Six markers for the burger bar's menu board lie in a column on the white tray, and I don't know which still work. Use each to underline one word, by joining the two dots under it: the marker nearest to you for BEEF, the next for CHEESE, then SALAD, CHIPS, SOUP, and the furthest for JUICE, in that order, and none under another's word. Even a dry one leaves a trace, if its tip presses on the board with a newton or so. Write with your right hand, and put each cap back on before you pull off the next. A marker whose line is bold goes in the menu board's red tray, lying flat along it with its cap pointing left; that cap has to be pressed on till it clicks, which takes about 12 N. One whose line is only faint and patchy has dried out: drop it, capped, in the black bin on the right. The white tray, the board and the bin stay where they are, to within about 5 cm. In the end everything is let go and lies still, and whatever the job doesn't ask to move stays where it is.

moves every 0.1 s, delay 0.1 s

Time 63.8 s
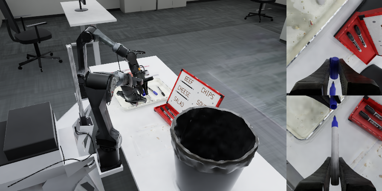C533 R489678500520589541590500456012 L505683530535586463586454476015

R513488467 L489505517
R529493481498507502490 L487505522
R538501499495515504490 L486505522
R544507525493522506490 L488505516
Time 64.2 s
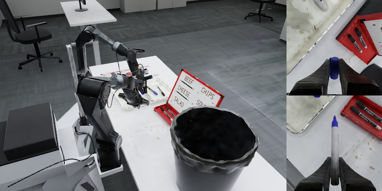C533 R494675492521589540589500454012 L503683535535586462585454475015

R547510540492525506490 L491504512
R547512546492525506490 L493504507
R547513545492524505490 L495505505
R540513534494518504490 L495505503
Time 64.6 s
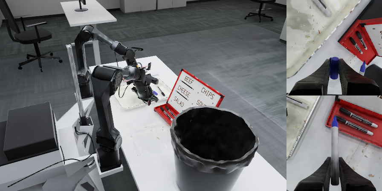C533 R509679505524593527574501433012 L502683538536586462585453475015

R534513525496512503490 L495505503
R526511514497506502490 L495505503
R521509509498503501490 L496505503
R514506505 L497504502
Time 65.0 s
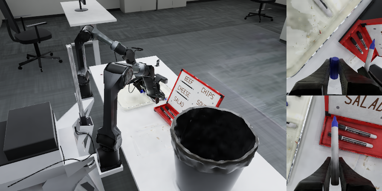C533 R520683513525595521565500424012 L501683538535586462585454475015

R510504503 L498503502
R506501502 L499502501
R504500501
R502499500
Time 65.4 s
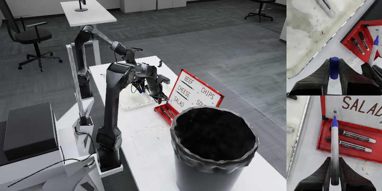C533 R522685514525595520565499424012 L501684539535586462586455475015

hold
hold
hold
hold
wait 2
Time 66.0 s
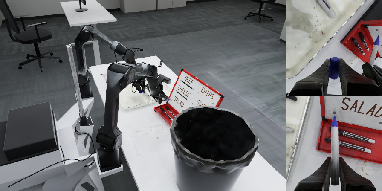C533 R523684514525595520564499423012 L501684539535586462586455475015

hold
hold
R503507505
R507514510
R510514510
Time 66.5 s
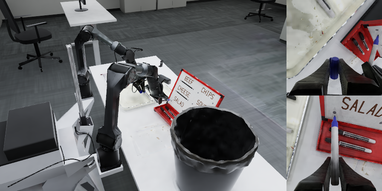C533 R523686515524595519564499423012 L501684539535586462586455475015

R511510510
R511503505
R510501502
R513500494
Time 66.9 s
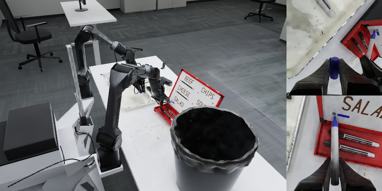C533 R525689516523596518564499423012 L501684539535586462586455475015

R516500487
R521499477502501498490
R525499469502503498490
R527497466502503498490
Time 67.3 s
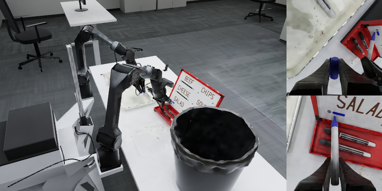C533 R527690512521596518566499425012 L501684539535586462586455475015

R526496467503502497490
R525495470503502497490
R522495475503501497490
R519495480503501497490
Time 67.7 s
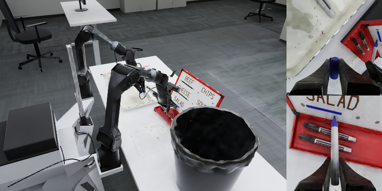C533 R533690501521596518565500424012 L501684539535586462586455475015

R515495488503501497490
R513495490503502497490
R512494491503502497490
R512494490503502497490
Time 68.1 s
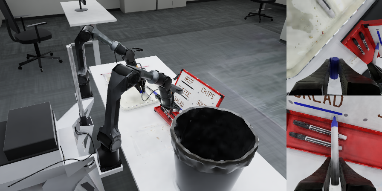C533 R536689496520596518565500424012 L501684539535586462586455475015

R511495491503502496490
R510495492503502496490
R510495493503501497490
R510495494503501497490
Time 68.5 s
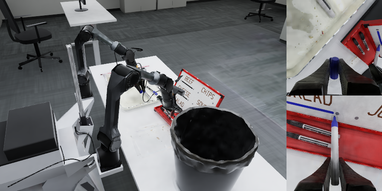C533 R538689493521596518565500424012 L501684539535586462586455475015

R509495496503501497490
R508495498502502497490
R506495499502502497490
R506495500502502497490
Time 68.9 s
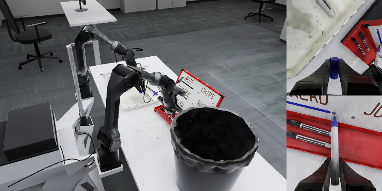C533 R538689491521596518565500424012 L501684539535586462586455475015

R506495500503502497490
R500500500500500500490
R500500500
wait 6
R490495496
R481491491
R459485488502495499490
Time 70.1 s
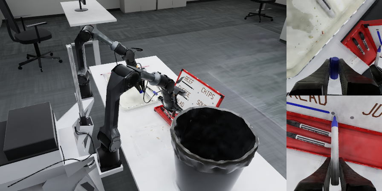C533 R538688491521596519565501424012 L501684539535586462586455475015

R441482488503489498490
R427482493505483496490
R423481498506479495490
R421482501507478495490 L502500495
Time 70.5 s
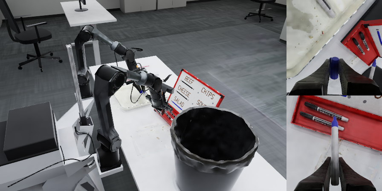C533 R521681487522594525573501432012 L501684539535586462586455475015

R421482501508478495490 L504500491
R427486506507480495490 L507499484
R435491511506483495490 L509498478499500500490
R458500521503490497490 L510497480
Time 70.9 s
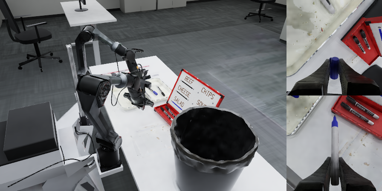C533 R496675490520590538587501451012 L501685535533586461586456476015

R476507528501495498490 L510497483
R493509526 L509498488
R500508523 L508498491
R502506516 L506498495
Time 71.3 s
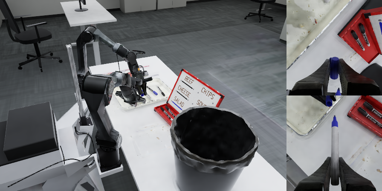C533 R489676498520589541590500456012 L503685530532586461587457476015

R501505511 L505498498
R500504506 L504498499
R499503503 L504498499
R499503501 L504497499
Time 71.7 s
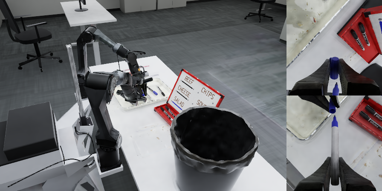C533 R489677501520589541590500456012 L503685529532586461587457476015

R499502501 L504497499
R499502500 L503498500
L502499500
hold
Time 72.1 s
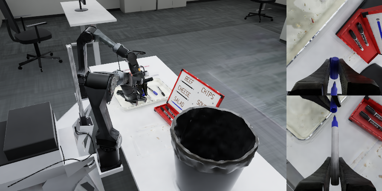C533 R489677501520589541590499457012 L504684529533586462586456476015

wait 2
L498501500
L496502500
L496501499
L495501497
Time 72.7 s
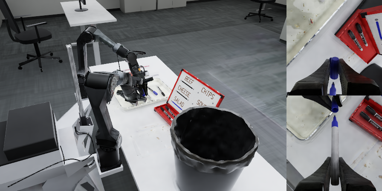C533 R489677501520589541590499457012 L504684529534586462586455476015

L494501496
L493500495
L492499494
L492499492
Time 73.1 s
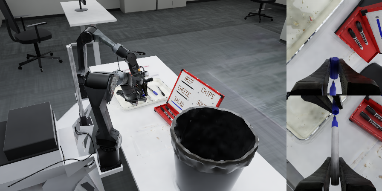C533 R489677501520589541590499457012 L504684528534586462586455475015

R500501500 L491498491
R501501501 L491498490
R502501503 L493496490
R503501506 L494496490
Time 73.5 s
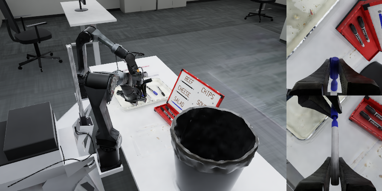C533 R489677501520589541590500457012 L502684525534586462586456475015

R503499509502500500490 L492496489499501501490
R503497511503500499490 L492496489498502501490
R503494512504500499490 L491496488498502502490
R504492514505500499490 L489496486497503503490
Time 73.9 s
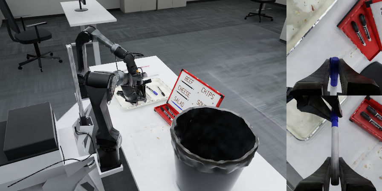C533 R490678502520589541591499458012 L501684524533587462587456476015

R505491516507500499490 L486496483497504503490
R505489517508500499490 L486497485497504504490
R505487520509500498490 L485496482496504504490
R506485522510500498490 L483496480496505504490
R506483524511499498490 L481496477495506505490
R506481526512499497490 L478496475494506506490
R507479528513499497490 L476495472494507507490
R507478530515499497490 L473495469494508508490
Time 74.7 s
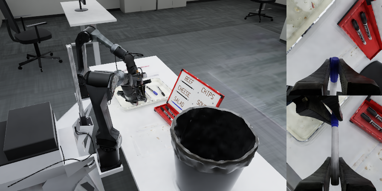C533 R490678503520589541591499458012 L500683523532587462587457476015

R507478530514499497490 L473495470493507508490
R508476531515499497490 L472495469493508508490
R508474533516499496490 L470495467493509508490
R508474533517498496490 L469494466493509509490
R509472535518498496490 L467494464492509510490
R509470537519498496490 L465494462492510510490
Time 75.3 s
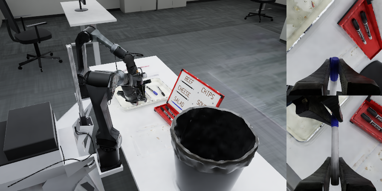C533 R490679503520589542591499458012 L500683522532587462587457476015

R500500500500500500490 L500500500500500500490
hold
R501498503 L497499496
R502498503 L495499495
R501499501500500500508 L497499497499501501522
R501500499 L500500500500500500522
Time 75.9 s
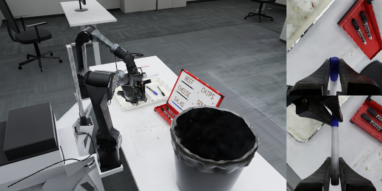C533 R490679503520589542591499458012 L500683522532587462587457475017

R499498492 L500494507500500500517
R496496485499500500500 L499489516
R518495476494492495500 L499489532501495503500
R541495469489484490500 L500491546503490505500
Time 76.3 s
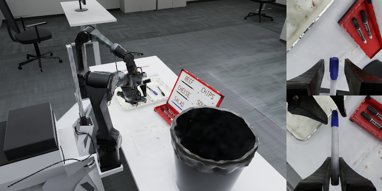C533 R490679501520589541591498459013 L500682523531587461587458476035

R560496466484478487500 L501504558506482511500
R566495468483475486500 L501515564508476516500
R569495471483473485500 L502522568510472519500
R570498471482473485500 L501527569510470520500
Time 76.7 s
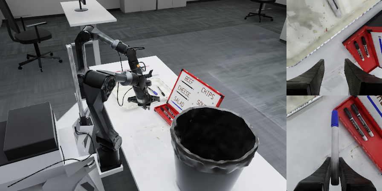C533 R508678490524592531596480483013 L501682540527592472595469490035

R570498470482473485500 L500528569510469521500
R571498470482473485500 L500528569510469521500
R571498470482473485500 L499525562509473519500
R571499470482474485500 L497522555508477516500
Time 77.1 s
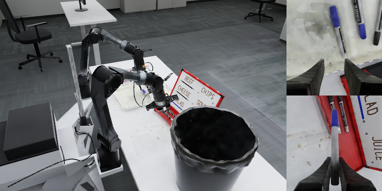C533 R532678481531592522592465517013 L503691560513599490597489520035

R557513475485479488500 L496517543506482513500
R544526481489484491500 L496513535505485511500
R531534487494491495500 L496509525503489508500
R523536490498496497500 L496506519502492506500
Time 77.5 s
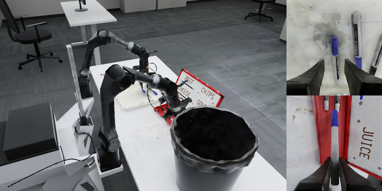C533 R549684473537592516581460543013 L504696572502600498593499538035

R521533489 L495504513502495504500
R522530488 L495503509501497503500
R520529491 L495502507
R518530494 L496502507
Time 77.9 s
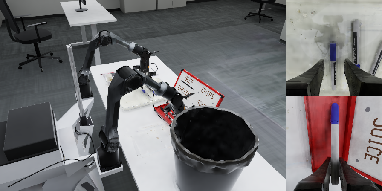C533 R557694470540590516578457545013 L504697575499600499591501541035

R513526498 L496502507
R510523499 L496502507
R506517498 L496501506
R505513498 L497501503
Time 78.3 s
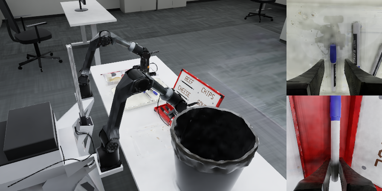C533 R561701470539590516578458545013 L503697576498600499591502542035

R503507498 L498500502
R501504498 L499500500
R500502497500500501514
R500502497500500501509
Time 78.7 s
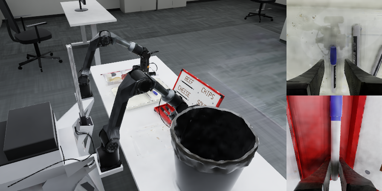C533 R562704470539591516578458546015 L503697576498600500590502543035

R500501498
R498503496
R498502497
R498502497
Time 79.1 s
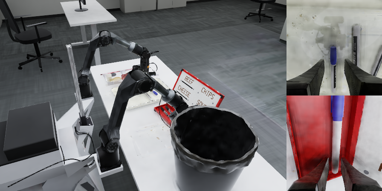C533 R563703470540590517578457546022 L503697576498600500590502543035

R496497496
R494491495
R489477493499500501505
R485464491500500500505
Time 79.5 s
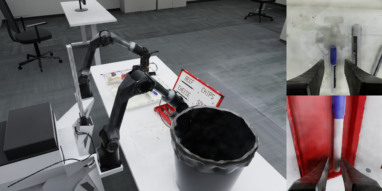C533 R562703469538591516579459545023 L503697576498600500590502543035

R485458492500500499508
R487459492500500498505
R492473495
R496485497
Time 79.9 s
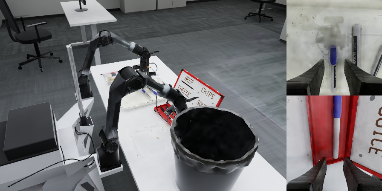C533 R557692466537592516580460545031 L503697576498600500590502543035

R499492499
R500494500
R500493500
R500493500
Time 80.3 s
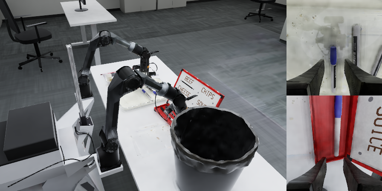C533 R556691466537592516580460546031 L503697576497600500590502543035

R500494500
R500496501
R500498501
hold
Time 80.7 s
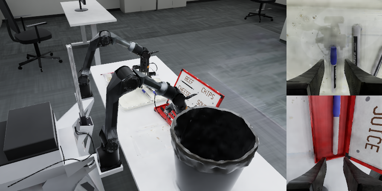C533 R556689466538591516579459545031 L503697576497600500590503543035

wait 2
R486496508504504503500 L500510500
R472492514507509506500 L499520499501501499500
R451486524511515511500 L500527499
R437483531515520514500 L502529500
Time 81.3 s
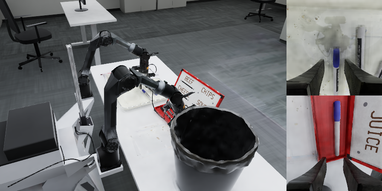C533 R551687468537591517582460540031 L501700576496600499590504543035

R429481534517523516500 L504524500
R427480535517524517500 L504519499
R427480535517525517500 L504514499
R427480535517525517500 L504510499
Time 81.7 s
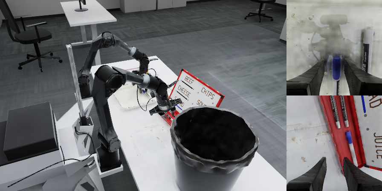C533 R529680479528593525594468513031 L501708576497600500590503543035

R427480535517525517500 L504507499
R428479534517524517500 L503505499
R437482529515522515500 L503505499500500499465
R447484525513519513500 L503505499500500499465
